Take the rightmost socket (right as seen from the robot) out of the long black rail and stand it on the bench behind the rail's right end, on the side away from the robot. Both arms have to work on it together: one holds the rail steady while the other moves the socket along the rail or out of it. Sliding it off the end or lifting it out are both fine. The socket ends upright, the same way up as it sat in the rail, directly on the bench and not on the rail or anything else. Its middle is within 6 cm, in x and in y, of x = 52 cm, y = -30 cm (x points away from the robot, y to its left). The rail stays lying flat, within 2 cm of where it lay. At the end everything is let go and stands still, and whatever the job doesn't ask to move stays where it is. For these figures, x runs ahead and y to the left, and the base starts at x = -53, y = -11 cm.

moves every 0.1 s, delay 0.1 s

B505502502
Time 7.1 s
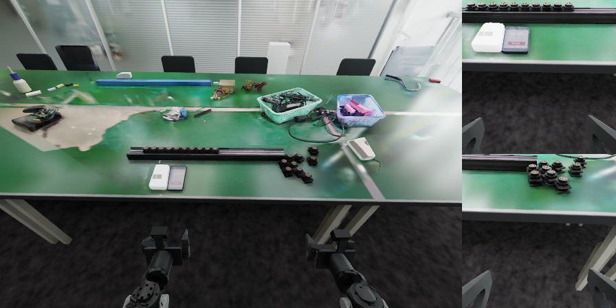C541 R577657323499538593600498501089e574644165 L452655325499535594600500501089e461645166 E500542

R499498500 L502498501 B509503500
R499498500 L502498501 B514504499
L501498501 B517506499
B518506500
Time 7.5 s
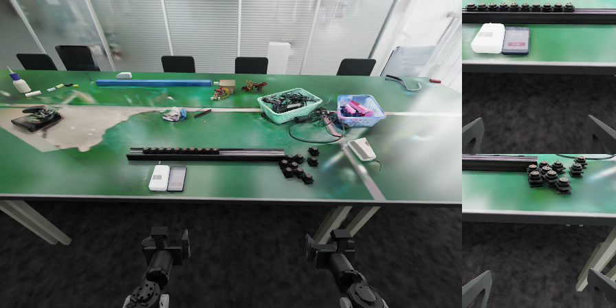C541 R577657325499538593600498501089e573644166 L452655326499535594600500501089e461645166 E500542

B519506500
B519506499
B519506499
B518507499
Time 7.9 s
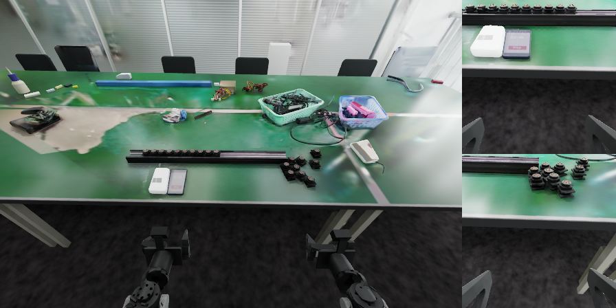C541 R578656330500538593600498500089e573643171 L453654332500535594600500500089e461644173 E500542

B518507499
B518507499
B518507500
B519506500
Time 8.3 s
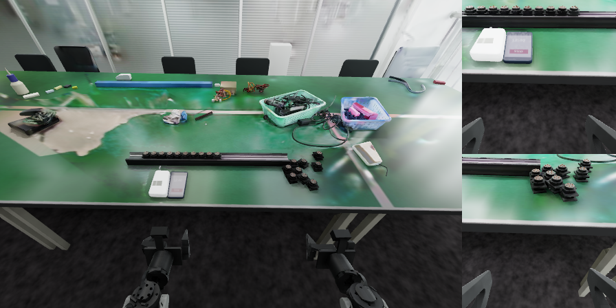C541 R578657325500538593600498501089e573644166 L453654327499535594600500501089e461645168 E500542

B519506499
B519506499
B518506499
B518507499
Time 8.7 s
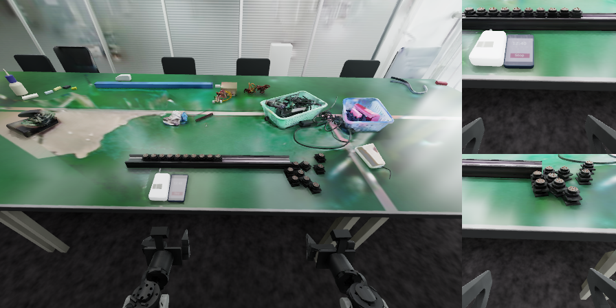C542 R573657324501538593600498500089e568644165 L448655326500535594600500500089e456645167 E500542

B518507499
B518507499
B519507499
B519506499
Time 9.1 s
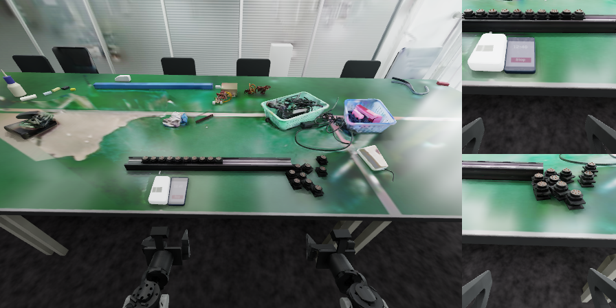C542 R576657326500538593600498501089e573644167 L451655327499535594600500501089e460645168 E500542

B519506499
B518506499
B518506499
B518507500
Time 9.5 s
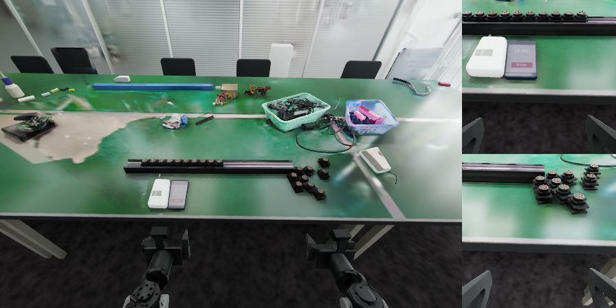C541 R576655325501538593600498500089e570642167 L451652329500535594600500500089e458643169 E500542

B518507499
B519507499
B519506499
B519506499
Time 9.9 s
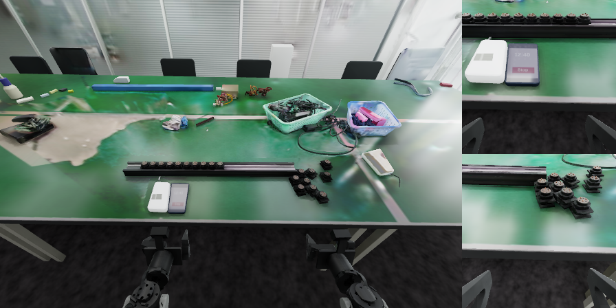C542 R577657324500538593600498501089e573644165 L452655325499535594600500501089e461645166 E500542

B518506499
B518507499
B518507499
B518507499
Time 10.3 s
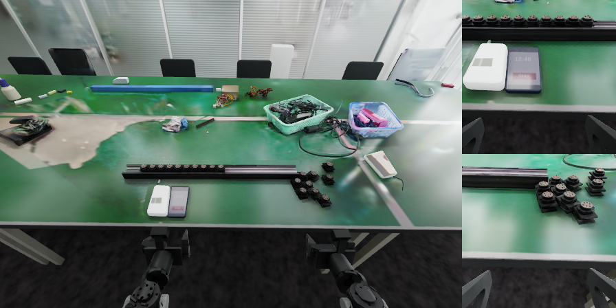C542 R574659322500538593600498501089e569646163 L450657324499535594600500501089e457647165 E500542

B519506499
B519506499
B519506499
B518506499
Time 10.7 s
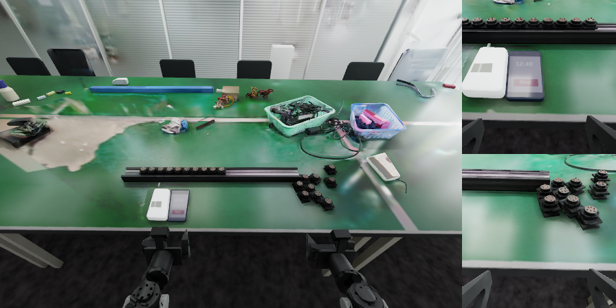C542 R578659326500538593600498501089e575646167 L454656327499535594600500501089e463647168 E500542

B518507499
B518507499
B518507499
B519506499
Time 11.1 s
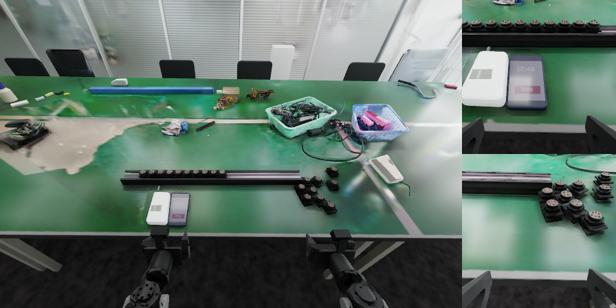C541 R576655326500538593600498501089e571642167 L451653328499535594600500501089e459643169 E500542

B519506499
B519506499
B518507499
B518507499
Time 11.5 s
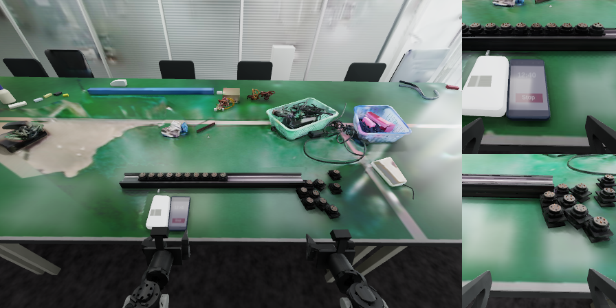C542 R576658324502538593600498499089e569645165 L451655328501535594600500499089e457646169 E500542

B518507499
B518506499
B519506499
B519506499
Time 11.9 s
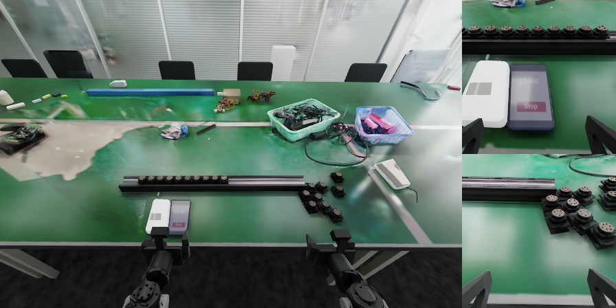C541 R578656326501538593600498500089e572643167 L453654329500535594600500500089e460644169 E500542

B519506500
B518507499
B513505499
B509504500
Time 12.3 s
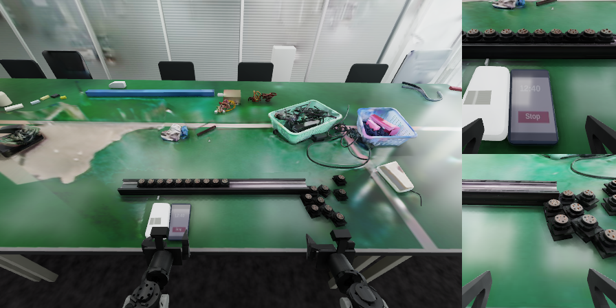C542 R576659325499538593600498502089e573646165 L451656326498535594600500502089e461647166 E500542

B504502500
hold
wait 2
R495498504498497498500 L499499503498503502500
R490496508496494496500 L498498507496506504500
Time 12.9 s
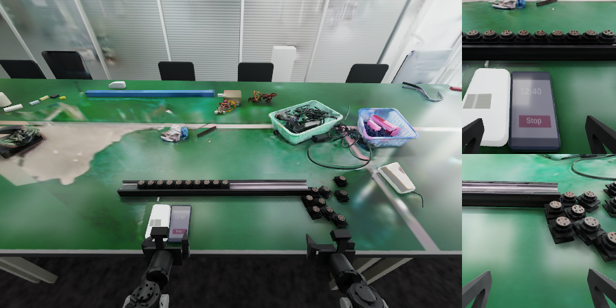C541 R572656327500539592600497501089e569642170 L448653329501536593600500499089e451643172 E500542

R481492516493489493500 L495494515493510508500
R477487522492486490500 L493490521492513510500
R471485528492484489500 L489488527491515512500
R469485531492484488500 L486489529491516513500
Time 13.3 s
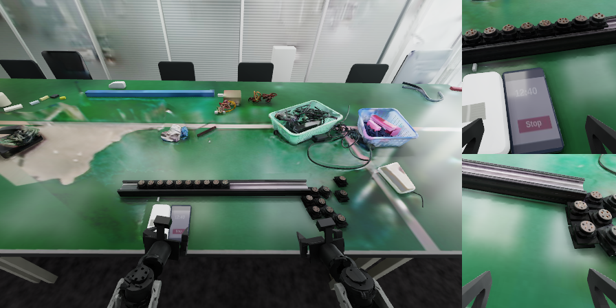C541 R561654333489551585597488520089e578645181 L447651335513547587598509481089e437645181 E500542

R466487533491484488493 L485491531489517513500e423492556
R466490535490483488493e533506573 L484493533488518514500e418484563
R465494534487482487493e434518564 L485494536487520515500e413475571
R475492528492488490500e420516544 L486494528490515512500e433478555
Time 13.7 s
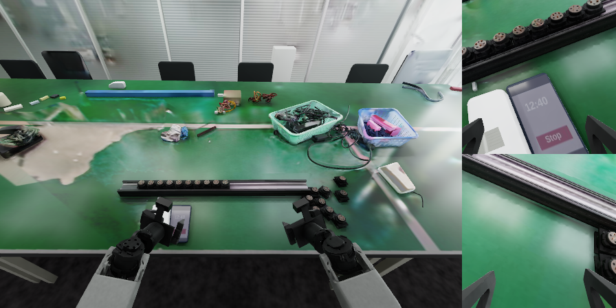C541 R550650343481561577589477541081e584649199 L444649344521558579591518463089e416642197 E500542

R465494529489487491500e414514552 L482494531489516514500e429469562
R450499532484482489500e426509568 L480494535488518515500e426459570
R447496540483480487500e446502584 L479494538486520516500e426450577
R445491546483478485495e464495597 L477495541485521517500e429441583
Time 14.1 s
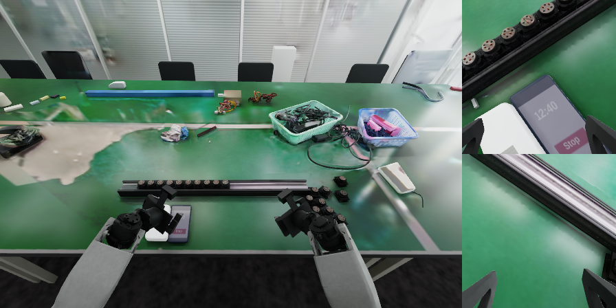C541 R541651350477571567579474555080e571651214 L443650351527570567580522444089e398635214 E500542

R443491548483477484495e480488602 L472494544484522519500e434434587
R443493548482476483494e489481605 L469494547483524520500e442429591
R443494550482475481500e491474608 L466495549482525522500e451426595
R442494552481474480500e486467610 L462496553480527524500e460423600
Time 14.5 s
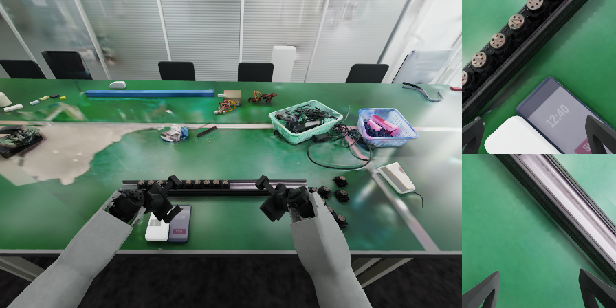C541 R528651359475582551564475572072e565650235 L443650359530579554567523429089e386625230 E500542

R440495553481473479500e479460611 L459496557478529526500e470423605
R438495555480471478495e472452612 L454497560476532528500e480423610
R436496557479470477494e467444613 L449497564474534530500e491423615
R434497558478469476494e462435613 L444498568472536532500e502424620
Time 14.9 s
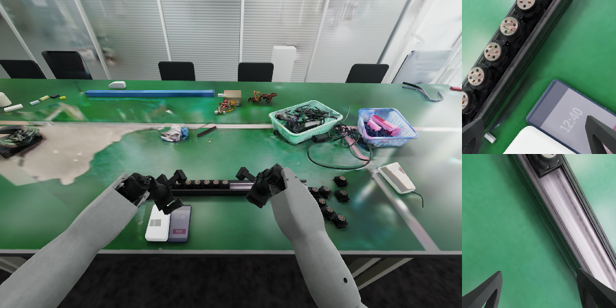C541 R515652370477590536546478586066e561643255 L443652366530585543553522418089e383618244 E500542

R433498559478468475500e456424614 L440499571470538535500e514424624
R435499557477467474500e453416611 L437499571469540537500e523424626
R438500555477467474500e449407607 L435499571468541539500e532424627
R446500550479469475494e451408597 L435497567469540538500e535427621
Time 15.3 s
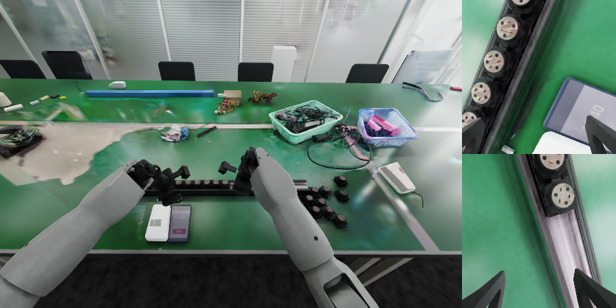C541 R504654378482596522528484595064e555634272 L441655373528590532539520410089e383612256 E500542

R454499544480472477494e453409587 L437495562469538538500e538429614
R465496536484478481500e461422571 L439491554473533535500e535435600
R476494529488483484500e469436555 L440487547476528532500e530440587
R486492522491488488500e477451540 L443482541480523528500e526446573
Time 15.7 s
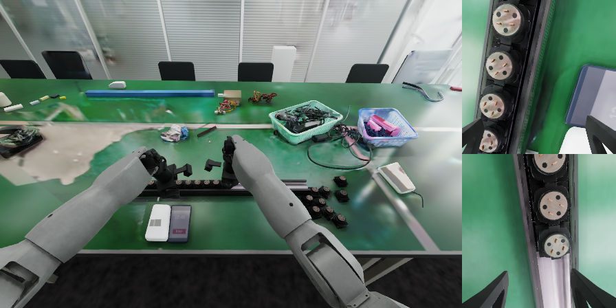C541 R493657386493600506507495600058e547620288 L438659380520597516518512402089e388605271 E500542

R493491515495493492500e484466526 L449480535483518524500e521454560
R497491509498497496500e492482513 L456479528487513520500e517462547
R498495503 L466480522491509515500e512470534
R499503498 L478483516495505509500e508480522
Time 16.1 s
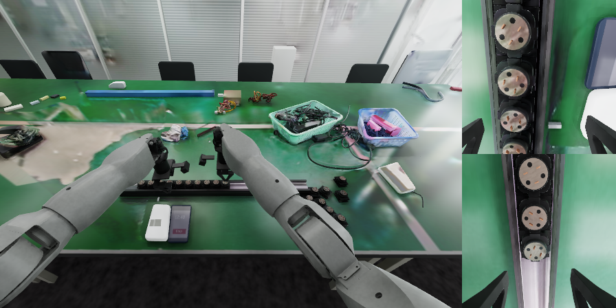C541 R490652391500600502500498600058e543610296 L429658386506600502504502400089e391598281 E500542

R499504497 L492487511500502503500
R499502498 L499496504
R500502499 L500502499
L500503498
